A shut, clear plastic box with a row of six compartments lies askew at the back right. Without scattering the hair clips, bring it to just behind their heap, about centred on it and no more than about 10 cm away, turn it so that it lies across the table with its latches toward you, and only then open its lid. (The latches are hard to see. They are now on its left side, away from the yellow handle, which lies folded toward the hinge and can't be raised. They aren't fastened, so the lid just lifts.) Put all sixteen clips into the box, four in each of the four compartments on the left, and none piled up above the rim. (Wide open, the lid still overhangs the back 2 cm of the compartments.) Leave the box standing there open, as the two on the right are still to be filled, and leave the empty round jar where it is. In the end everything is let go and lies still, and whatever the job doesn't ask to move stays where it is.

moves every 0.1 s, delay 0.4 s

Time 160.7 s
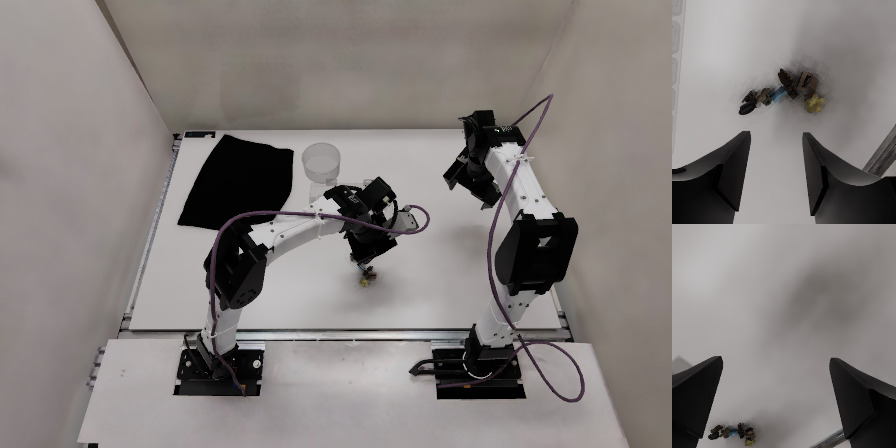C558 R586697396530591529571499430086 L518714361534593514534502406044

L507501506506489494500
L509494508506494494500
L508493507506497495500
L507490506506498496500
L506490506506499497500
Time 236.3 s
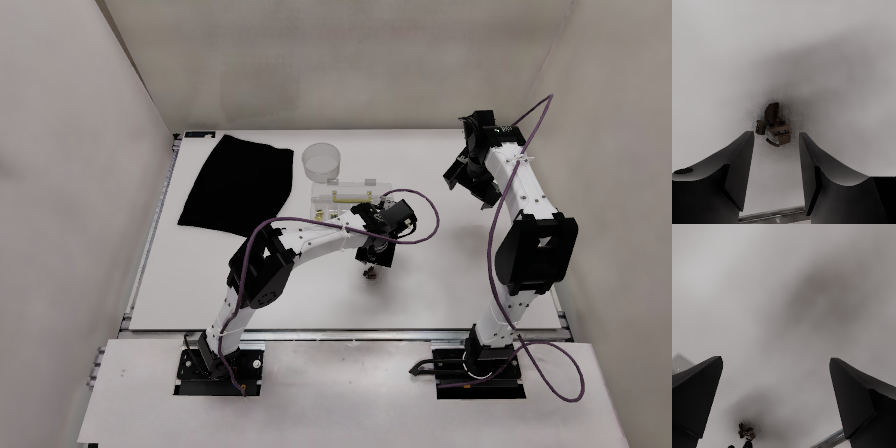C558 R586697396530591529571499430086 L523725362509593536596501472039

L504514503
L502514502
L502516502
L500513501
L499512500
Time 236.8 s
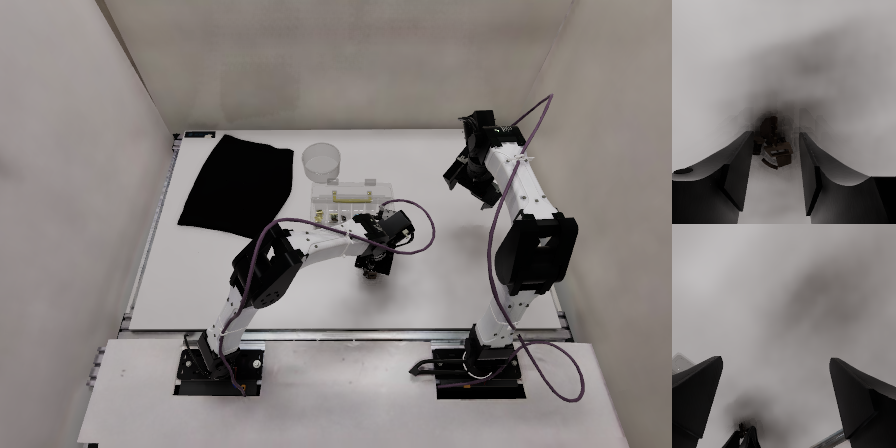C558 R586697396530591529571499430086 L523733362509593536596501472039

L498512499
L497512499
L496512498499500502494
L496512498499500502494
L496512498499500502488
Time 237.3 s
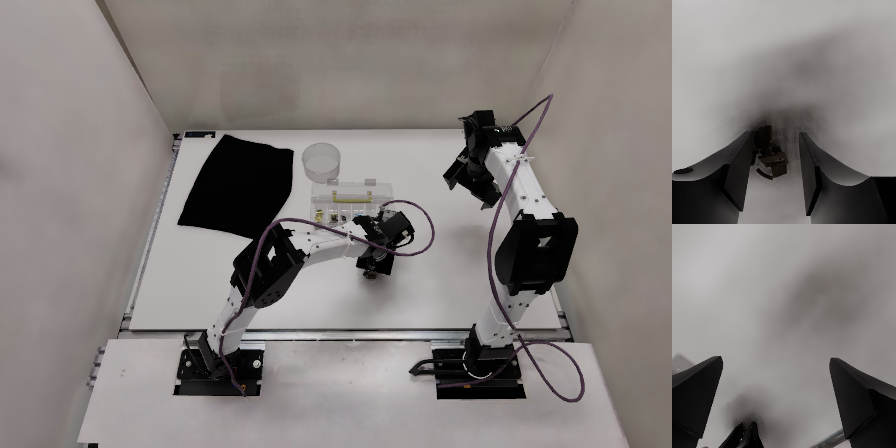C558 R586697396530591529571499430086 L524734363511592537596499472039

L496512497498500503488
L495512497498500503488
L495512496497500503488
L494512496497500503488
L494512495497500503490
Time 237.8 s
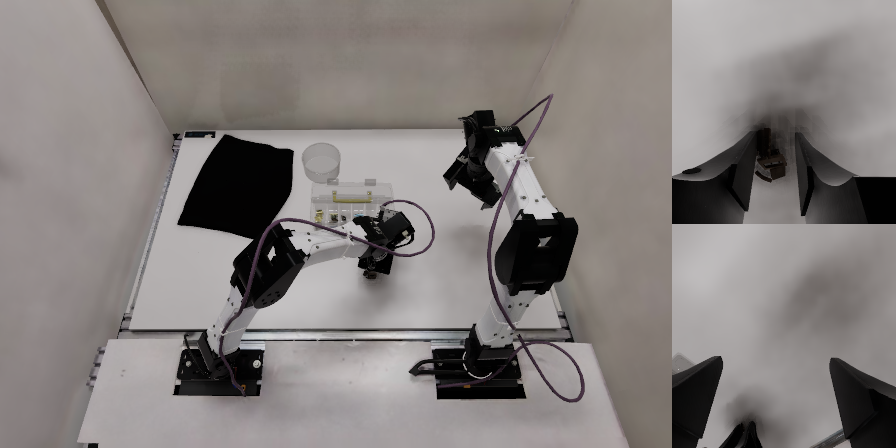C558 R586697396530591529571499430086 L524734363512592538596499472029

L494512495497500503491
L494512495497500503494
L494512496497500503494
L494495495497503503504
L494477495498507503500
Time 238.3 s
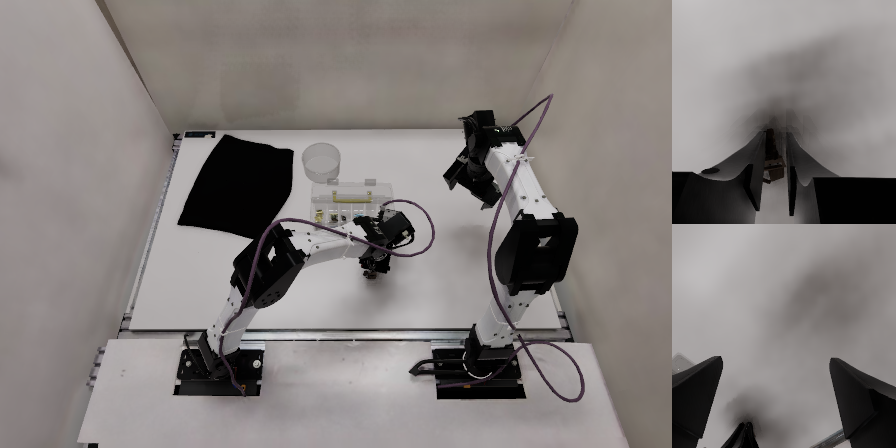C558 R586697396530591529571499430086 L525734363512591539596499472017

L494460495498510503500
L496443495499513502500
L499433500501518499500
L498430503502522498500
L493437506502527498500
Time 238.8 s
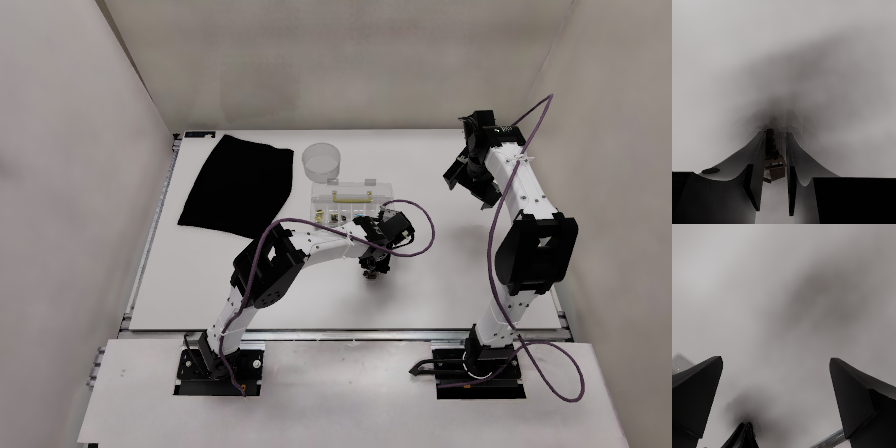C558 R586697396530591529571499430086 L524734363511592538596500471017

L490446507502530499500
L484457514502531499500
L481462519503532498500
L480467523504533497500
L479471525504535496500
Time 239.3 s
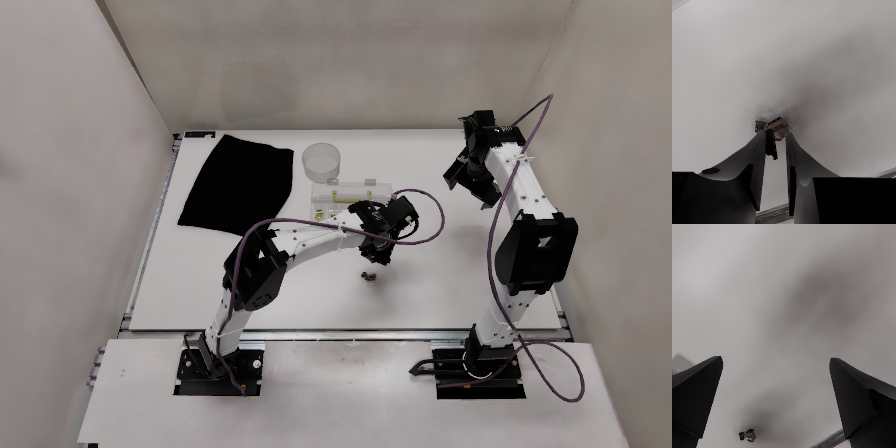C558 R586697396530591529571499430086 L525719363517591537589502455017

L477477527504536496500
L477483528504536496500
L476487529505536496500
L478487528505537495500
L479487527505538494500
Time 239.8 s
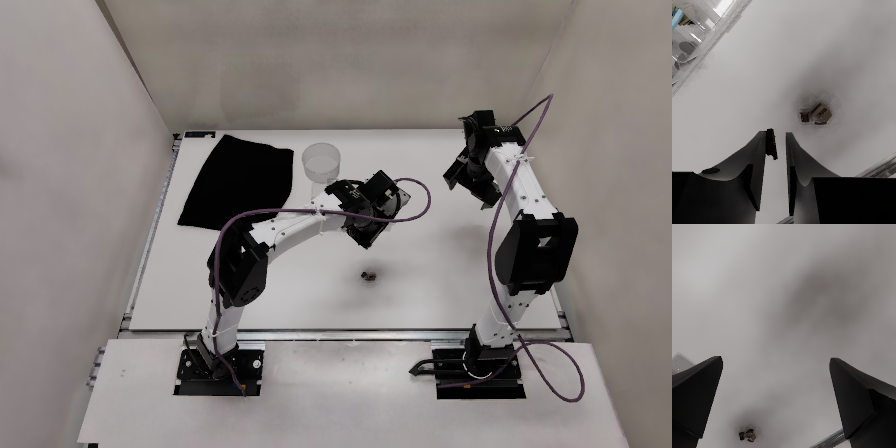C558 R586697396530591529571499430086 L517711370526591531571504430017

L480487527505538494500
L482489527504535494500
L487491526503531495500
L492496521501527495500
L494499514500523496500
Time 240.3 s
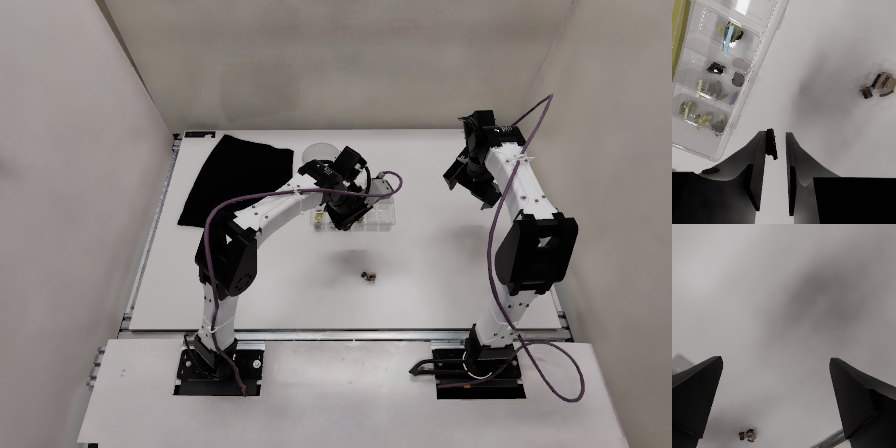C558 R586697396530591529571499430086 L505709384537590521539505408017

L497502508499519496500
L499501505499514496500
L501501504499511496500
L501501504499509496500
L501501505499508495500
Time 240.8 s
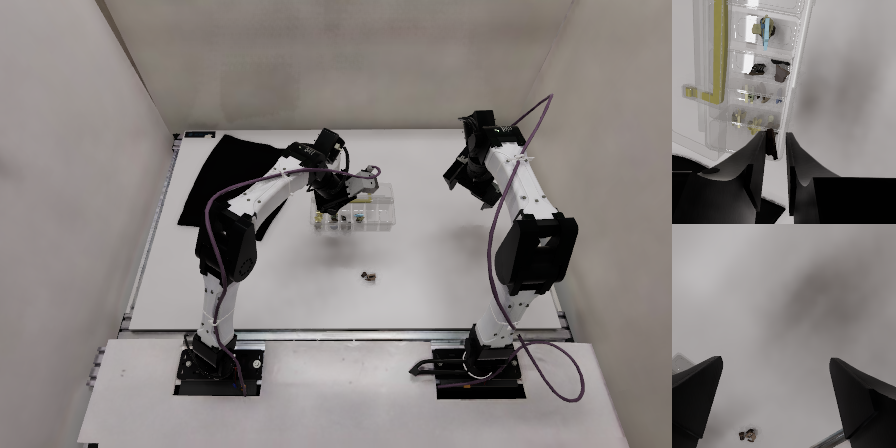C558 R586697396530591529571499430086 L499709394544589515515509401017

L500501506498507495500
L500501507499506495500
L502499505499505495500
L503496503499505495500
L504494502499504495500
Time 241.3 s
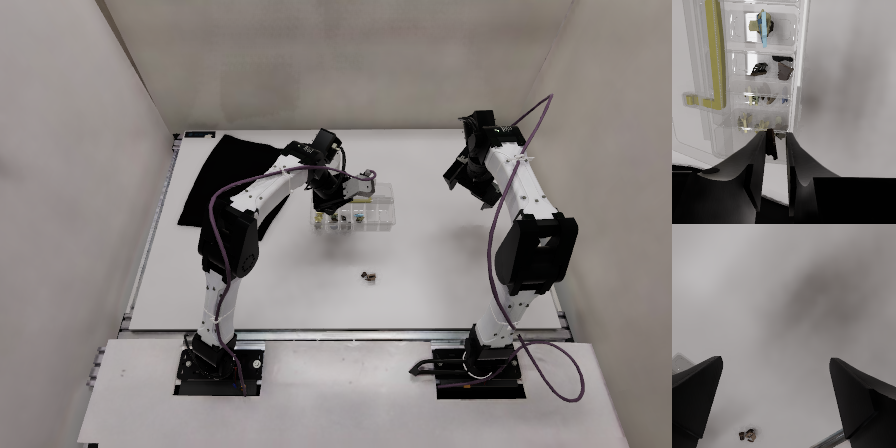C558 R586697396530591529571499430086 L497712396545589510504509400017

L504494502499504495500
L504495502498503495500
L504495501498503495500
L504494501498503495500
L503494501498503495500
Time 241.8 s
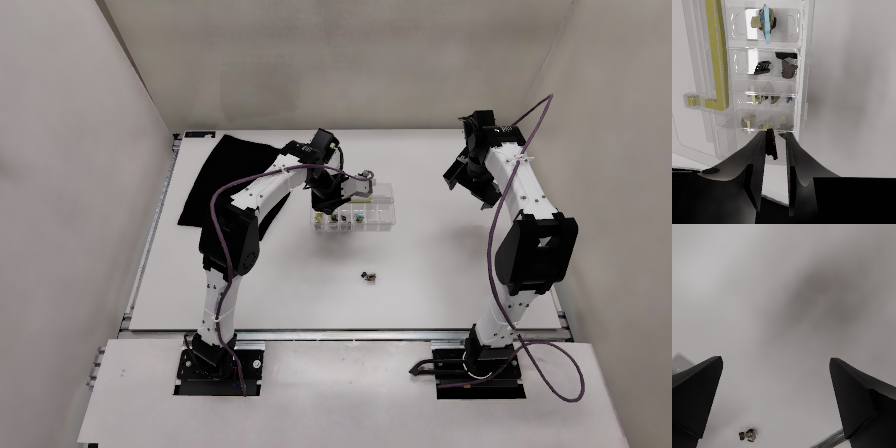C558 R586697396530591529571499430086 L497713397545589509502509400017

L503494501499503495500
L503494501499503495500
L503494501498503495500
L503494501498503495500
L503494501499503495500
L503494501499503496500
L503494501499503496500
L503494501498503496500
L503494501498503496500
L503494501499503496500
L502494500498503496500
L502495500498503496500
L502495500498503496500
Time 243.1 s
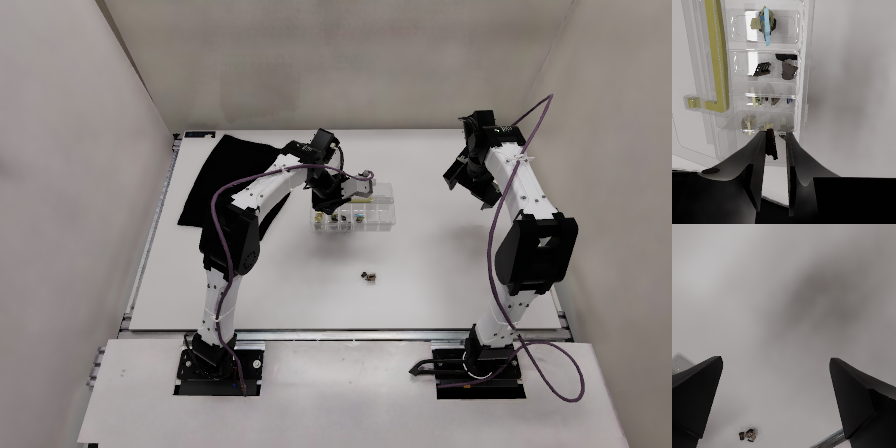C558 R586697396530591529571499430086 L497713397545589509501509400017

L502495500498503496500
L502495500498503496500
L502495500498503496500
L502495500498502496500
L501496499499501497500
L501498498
L502499498
L501499498
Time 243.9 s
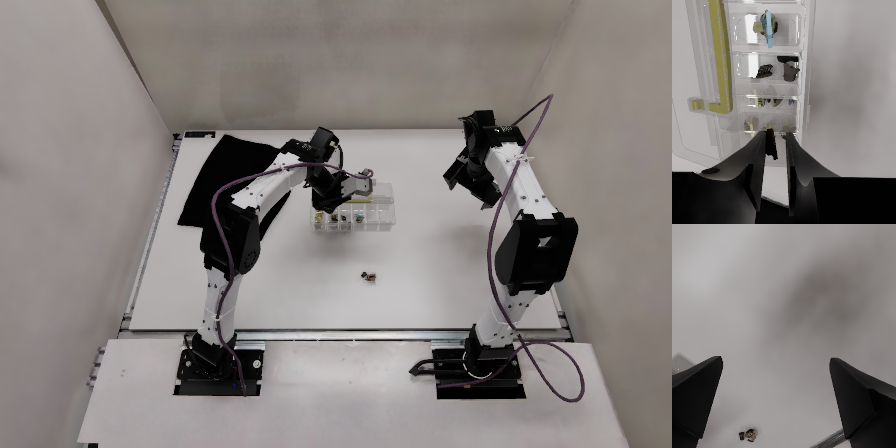C558 R586697396530591529571499430086 L497713398547588508500509400017

L501505498
L502511498
L502518499
L502523499
L503520501
L504518502
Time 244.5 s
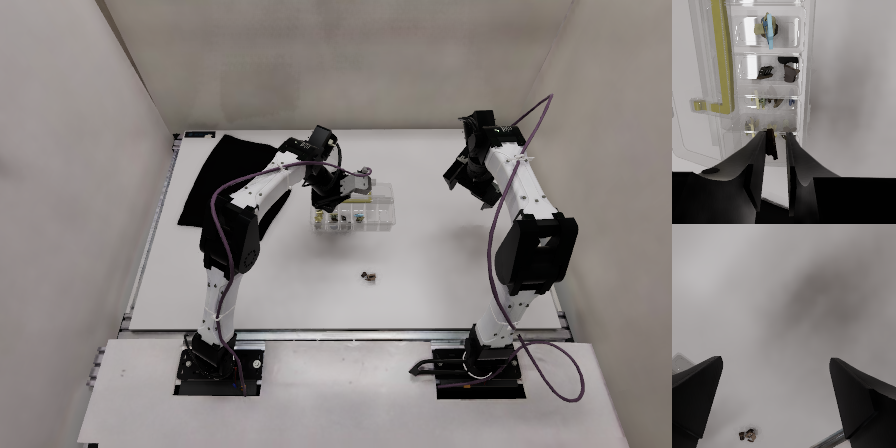C558 R586697396530591529571499430086 L497712398548587507500508400017

L505517502
L504518500
L504518499
L504517499
L505517499
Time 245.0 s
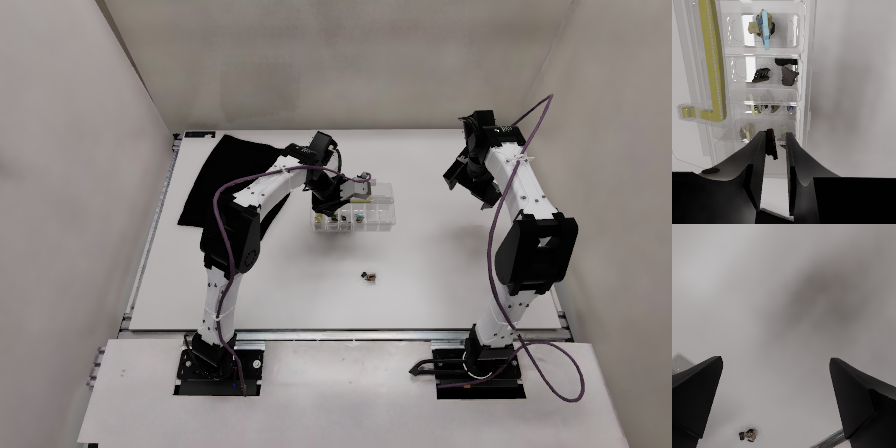C558 R586697396530591529571499430086 L497717398548587507500508400017

L504516499
L504514498
L502513497
L502511497
L502509497
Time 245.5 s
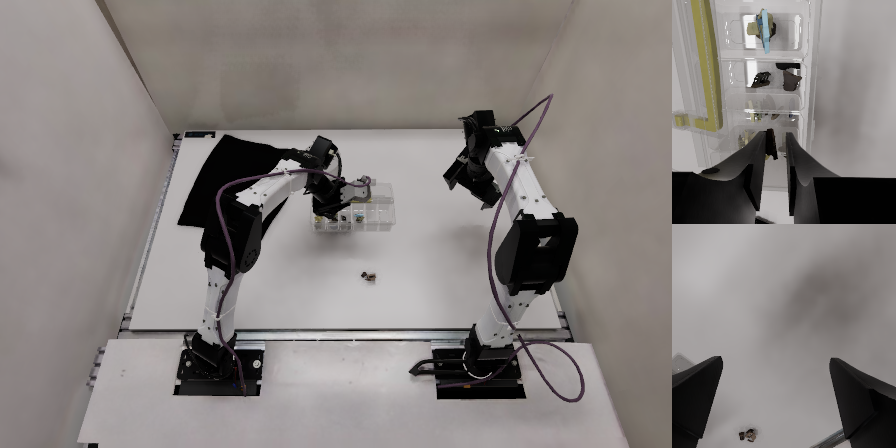C558 R586697396530591529571499430086 L498721398549587507500509400017

L502508497
L501508497
L501508497
L501508497
L502508497
L502508497
L501507497
L501506498
L501506498
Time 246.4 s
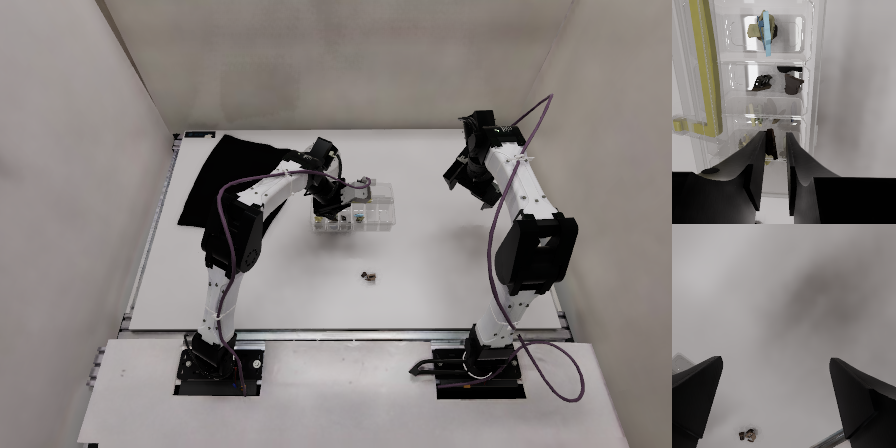C558 R586697396530591529571499430086 L498722399549587507500509400017

L501505498
L501505498
L501505498
L500504498
L501502498
L501502498
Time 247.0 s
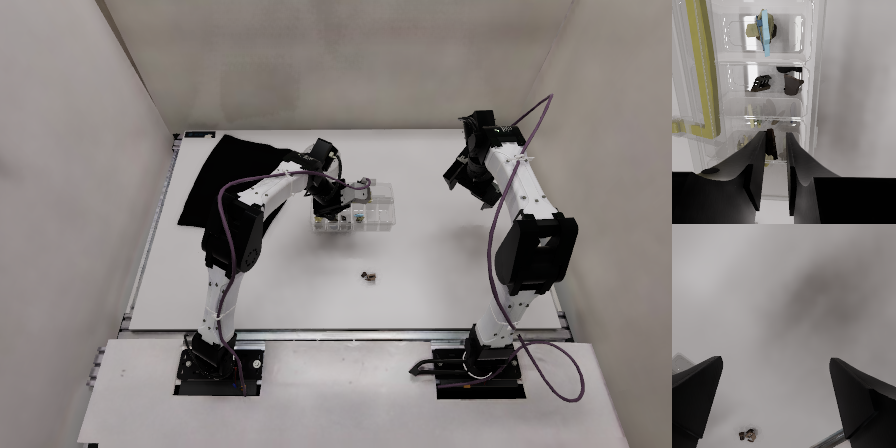C558 R586697396530591529571499430086 L498723399549587507500509400017

hold
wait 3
L501501499499500500514
L501500499499500500506
hold
hold
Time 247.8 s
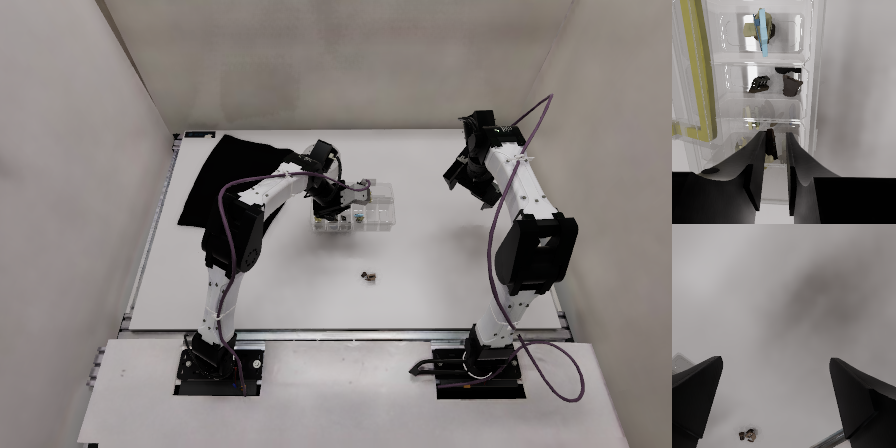C558 R586697396530591529571499430086 L498724398549587507500508400017

hold
hold
hold
hold
L501498499
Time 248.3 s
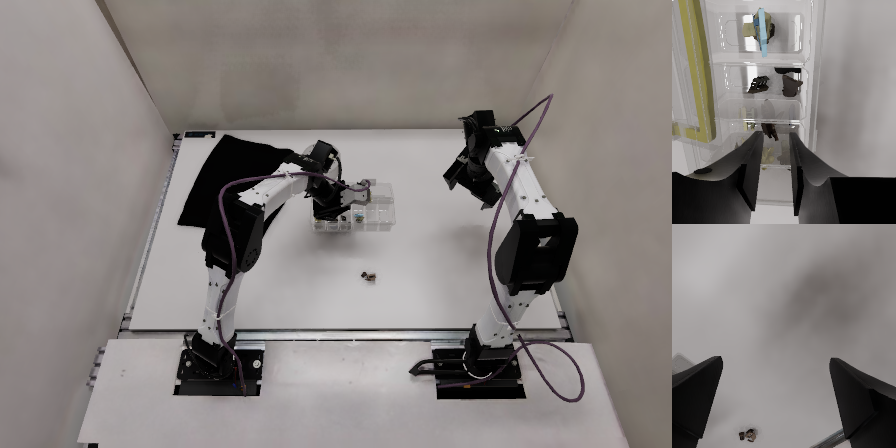C558 R586697396530591529571499430086 L498725398549587507500508400023

L501478498
L502458497
L507446488500500501518
L512444478500500501518
L520465455497499504514
L525475440497498505500
L529479435499497505500
L529484434499495505500
L528489441500493505500
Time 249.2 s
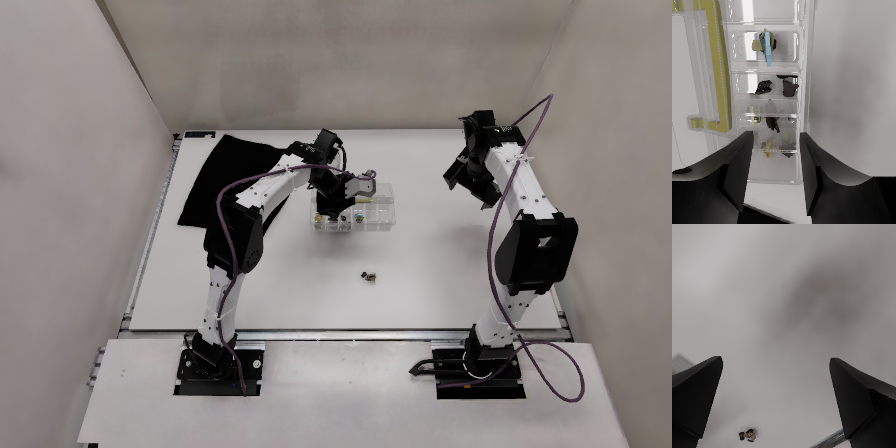C558 R586697396530591529571499430086 L501715398549587507499508400040

L528493446501492505500
L525504455502491504500
L522511463503492503500
L515516478504492502500
L510516491505492500500
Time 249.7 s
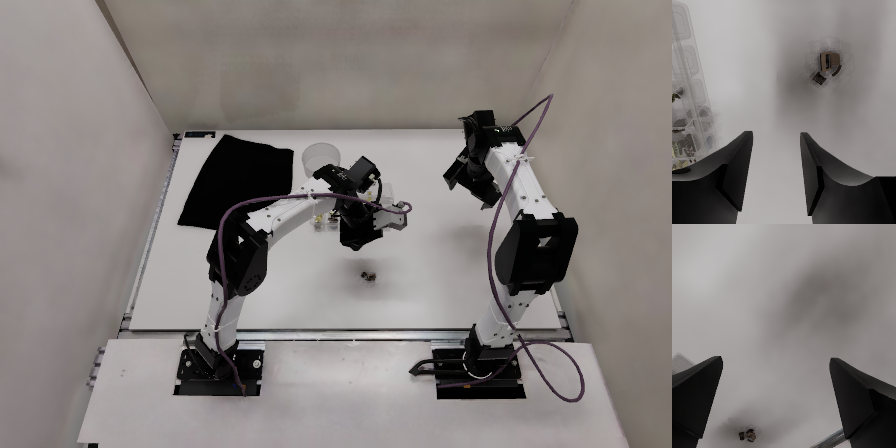C558 R586697396530591529571499430086 L516712369542591497495498400041

L506510503506493498500
L503508508506495498500
L503502509506496498500
L503499509505497498500
L501499507505498498500
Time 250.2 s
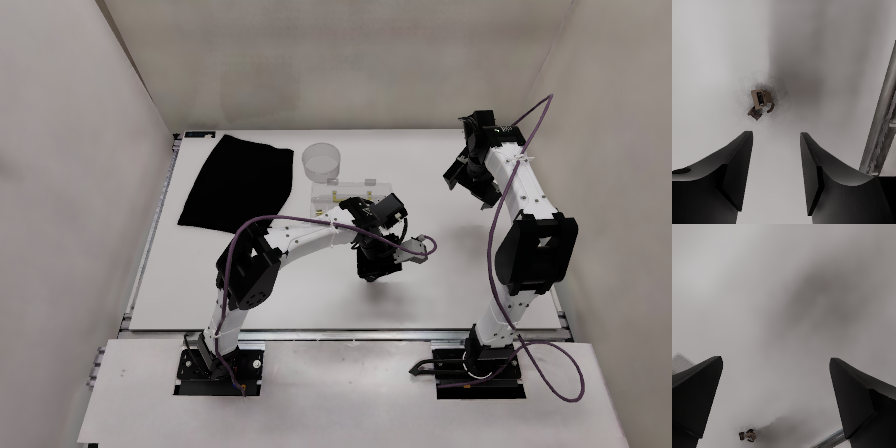C558 R586697396530591529571499430086 L523720352535593495499495400041

L500499506504498499500
L499499506504499499500
L500497506504499499500
L500497506504499499500
L499497506504499499500
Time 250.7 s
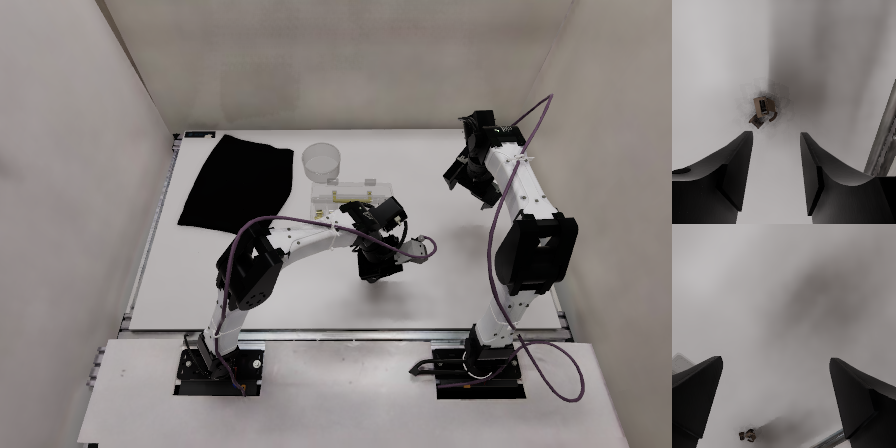C558 R586697396530591529571499430086 L524722353537593497502496400041

L499497506504499499500
L499497506504499499500
L499497506504499499500
L499497506504499499500
L499497505504499499500
L500495505504499499500
L500494504503499499500
L501492503
L501492502
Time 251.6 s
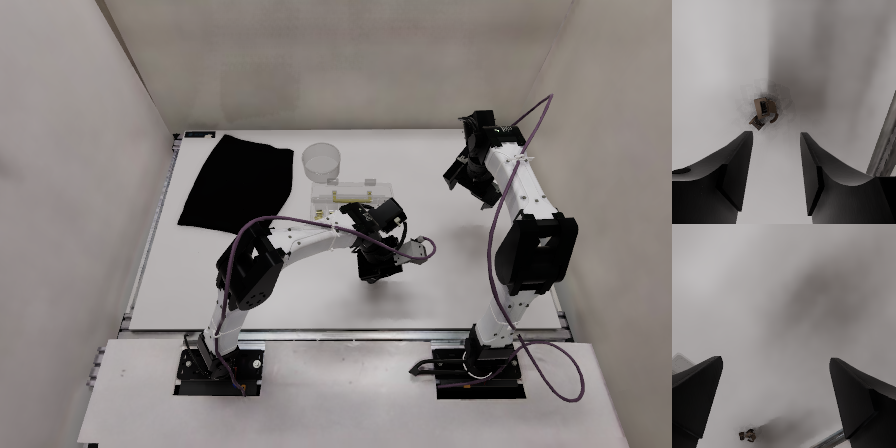C558 R586697396530591529571499430086 L524723353536593498503497400041

L501492502
L501492501
L501492501
L501492501
L501492501
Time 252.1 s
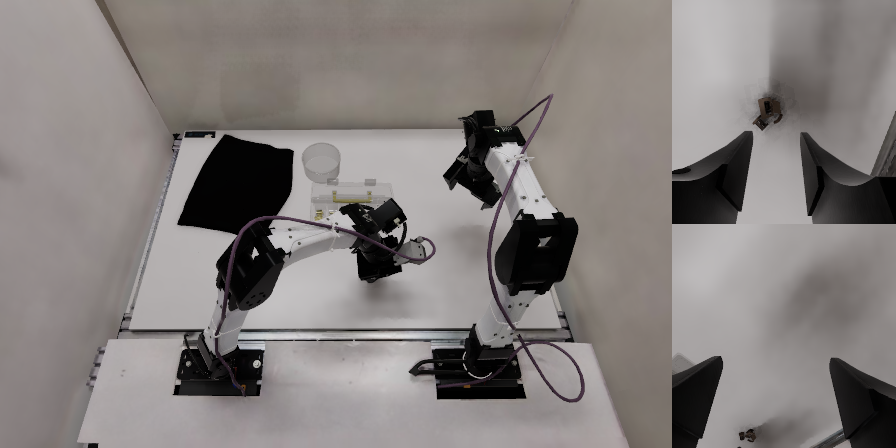C558 R586697396530591529571499430086 L523724354536593500503499400041

L501492501
L501493501
L501494501
L501497500
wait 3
L501510499
L501521498
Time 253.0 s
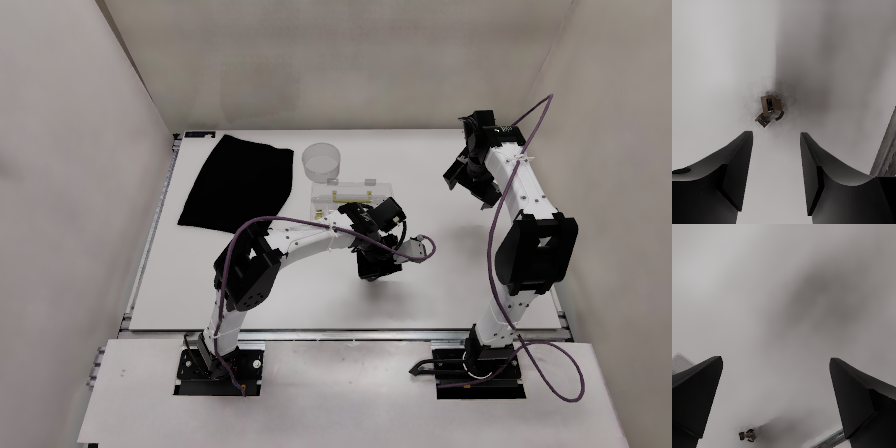C558 R586697396530591529571499430086 L523722354537593501504500400041

L500529497
L500533498
L503527500
L504523501
L504523501
L502525500
L500527499
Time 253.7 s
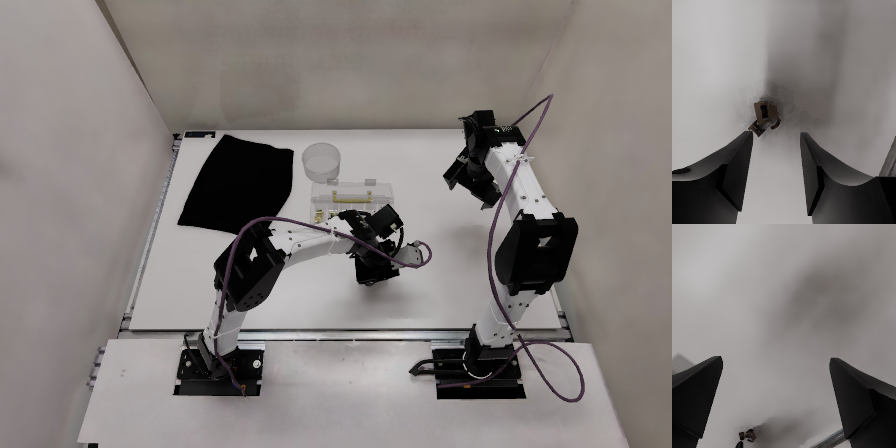C558 R586697396530591529571499430086 L522728354537593501504500400041

L499529498498501503500
L498528497497501503500
L497525497497501504500
L498521497497501503500
L498519497498501503500
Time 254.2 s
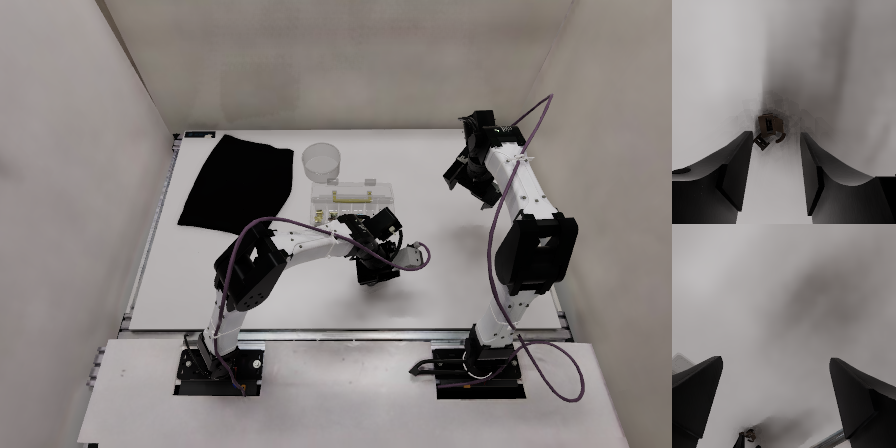C558 R586697396530591529571499430086 L524730355540592503504502400041

L498519497498501503494
L497519496497501504494
L497518496497501504488
L497518496497501504488
L496518496497501504488
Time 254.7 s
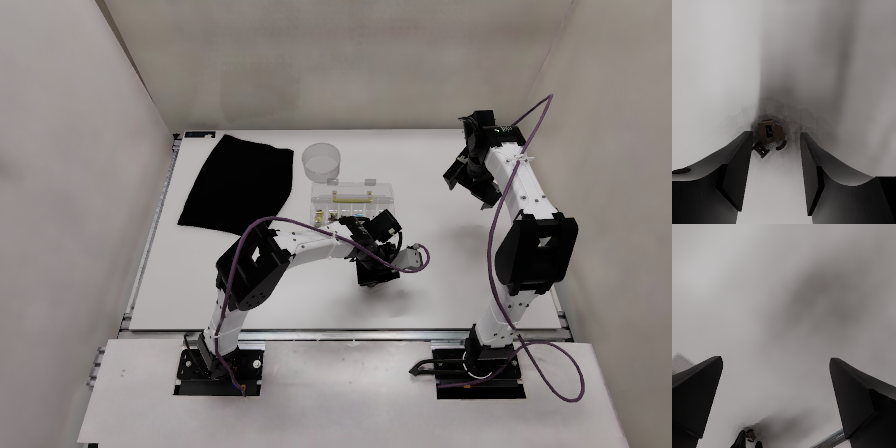C558 R586697396530591529571499430086 L524733355540591504504502400040

L496518496497501504488
L497518496497501504488
L497518496497501504489
L497518496497501504489
L497518496497501504494
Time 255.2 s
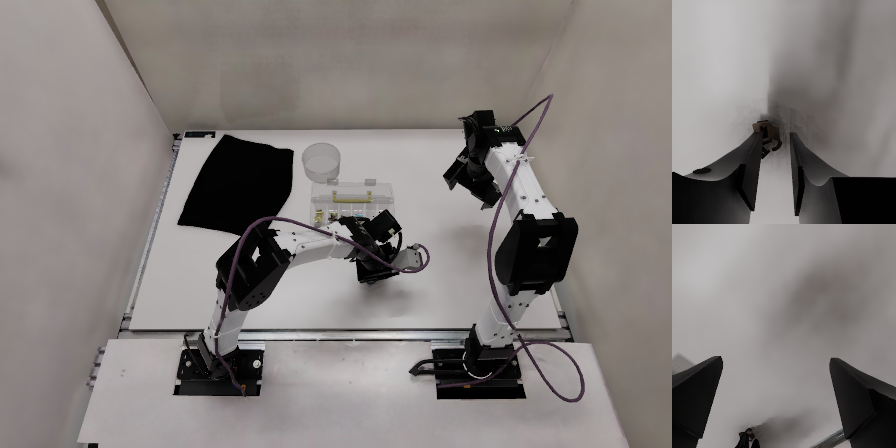C558 R586697396530591529571499430086 L524733355540591504504502400022

L497518496497501504494
L497501496497501504494
L496484496498501503504
L496468496498501503500
L497452497
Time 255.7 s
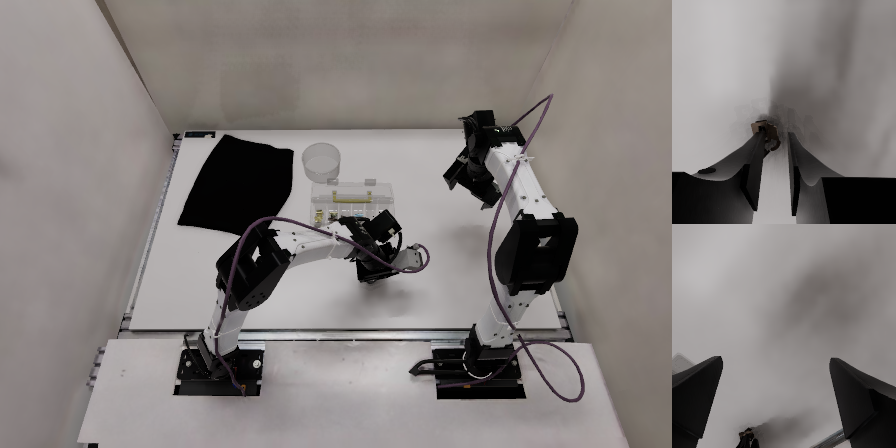C558 R586697396530591529571499430086 L524733355540591504504502400020

L497438503501502499500
L495429507503502497500
L486436517504502497500
L481445527504503496500
L478458534504503497500
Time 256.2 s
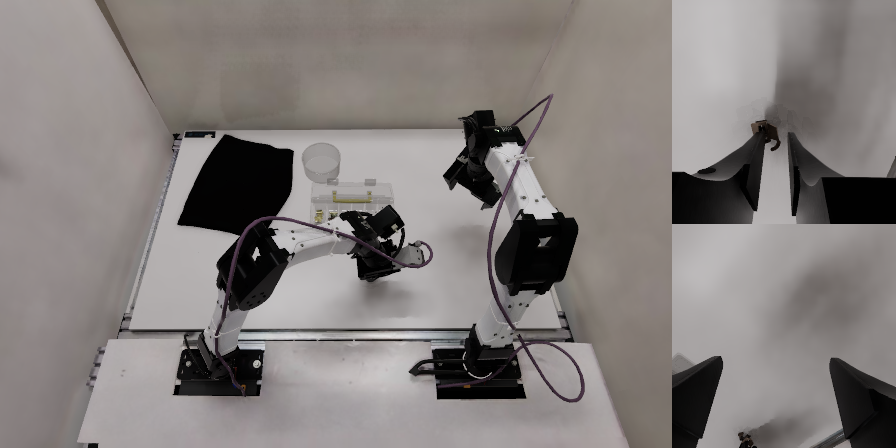C558 R586697396530591529571499430086 L524727355538593502504500400020

L475473539503503497500
L478481539503504497500
L482487537502506496500
L483491540502506496500
L484496541502506497500
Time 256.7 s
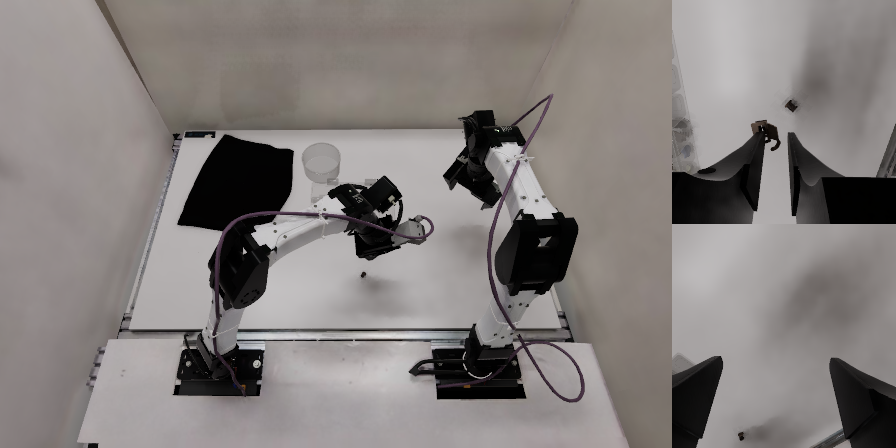C558 R586697396530591529571499430086 L522710363541591507504505400020

L484500541501506497500
L483500540501506497500
L483498540501506497500
L482497539501506497500
L485503531501506497500
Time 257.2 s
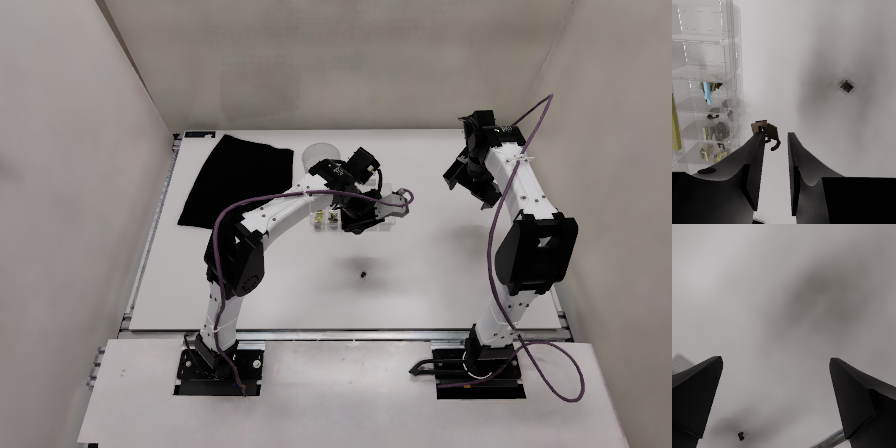C558 R586697396530591529571499430086 L515707380545589510504510401020

L488511523500505497500
L493517511498505498500
L499520506499505498500
L502525503499504498500
L501527503499503498500
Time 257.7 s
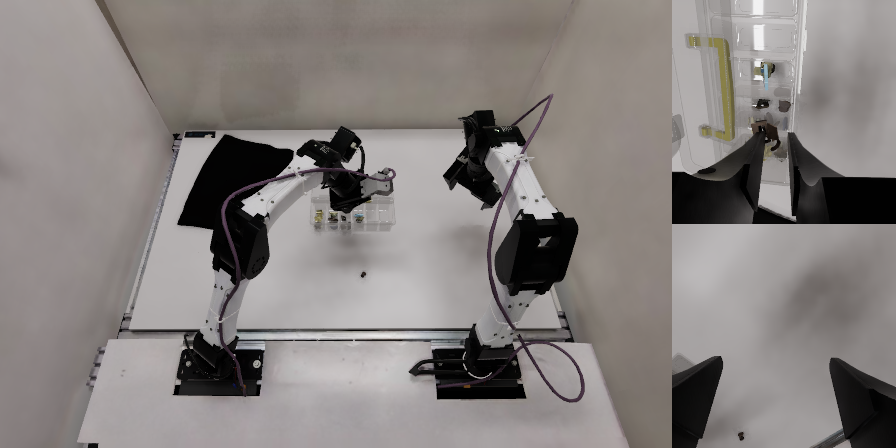C558 R586697396530591529571499430086 L508708396547588512503513401020

L501521504499503498500
L503517504500503497500
L504515504500502497500
L503516502500502497500
L503514502500502497500
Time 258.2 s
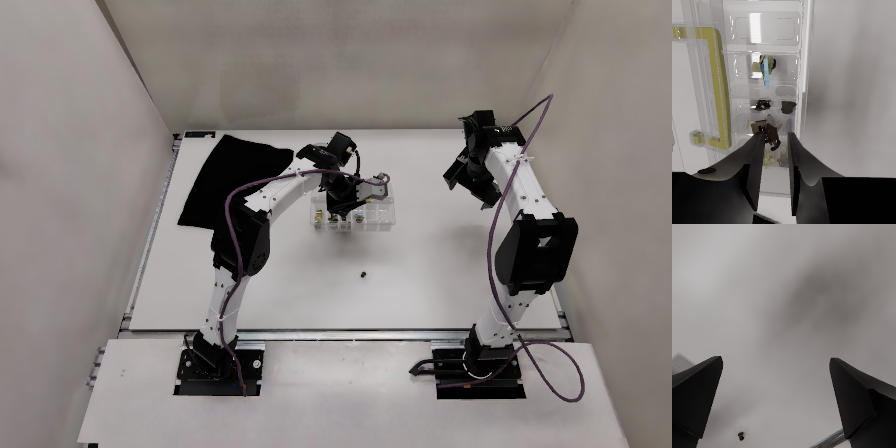C558 R586697396530591529571499430086 L506715397546588510501511401020

L504514501500502498500
L504513501499502498500
L504513501499502498500
L502514501
L501512500
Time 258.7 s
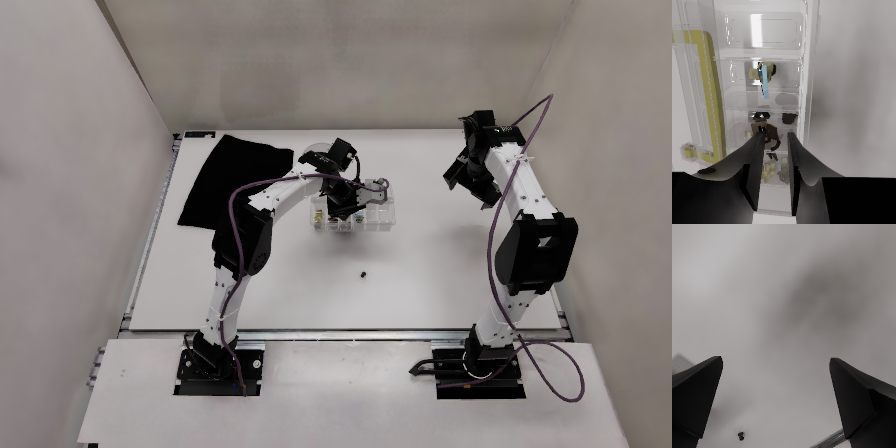C558 R586697396530591529571499430086 L507720397547588511500512401020

L501508500
L501506500
L500505499
L500505499
L500505499
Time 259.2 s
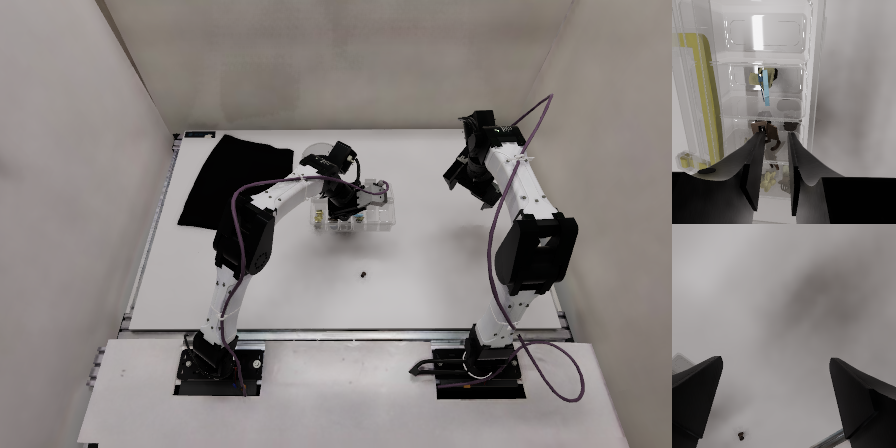C558 R586697396530591529571499430086 L507723398547588511500512401020

L500505499
L500505499
L500505499
L500505499
L500505499
L501505498
L500503499
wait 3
